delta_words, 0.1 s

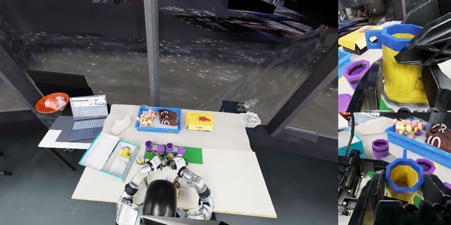R 37 832 406, -54 26 80, 83 -4 56, 41. L 31 862 411, 86 6 50, 49 19 -85, 40. Camera 1019, 3 74 67, 100 -3 0

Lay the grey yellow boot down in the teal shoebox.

R right 0 tipaway 0 close 41 L up 1 away 1 close 40
